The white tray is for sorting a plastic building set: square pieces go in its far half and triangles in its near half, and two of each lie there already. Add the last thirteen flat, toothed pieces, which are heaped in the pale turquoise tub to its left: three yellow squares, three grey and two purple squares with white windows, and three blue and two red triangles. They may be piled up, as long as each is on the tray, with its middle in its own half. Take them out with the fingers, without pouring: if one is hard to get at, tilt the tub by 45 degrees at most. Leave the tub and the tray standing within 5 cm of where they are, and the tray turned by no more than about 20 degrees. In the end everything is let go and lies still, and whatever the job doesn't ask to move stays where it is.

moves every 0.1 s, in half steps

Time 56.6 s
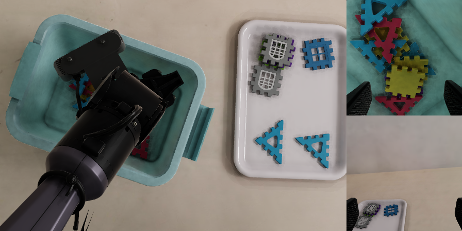C586 R593625230492512599599512506100 L491667262496600508587500550074

L498526498506522506494
L498534498510530508495
L502534498510532508500
L506526500510530508500
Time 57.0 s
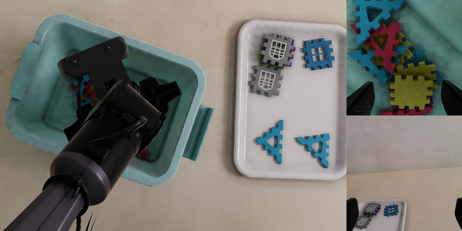C586 R593625230492512599599512506100 L490672262493599513592502539069

L506520500506520504500
L506516500504512502500
L506516498502508500500
L508518498500506500500
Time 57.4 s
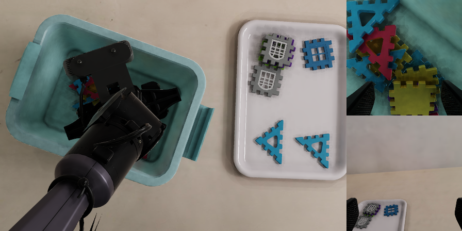C586 R593625230492512599599512506100 L490675262492599515594502534069

L508518498
L508512498
L506506496
L506500498
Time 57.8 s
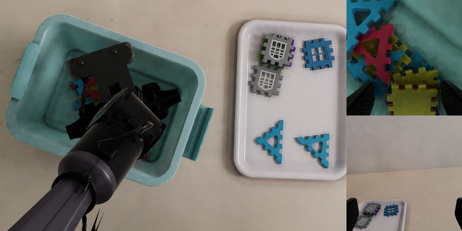C586 R593625230492512599599512506100 L490677262493599515594502533069

L506500496
L506498498
L506500498
L506500498
L504500498
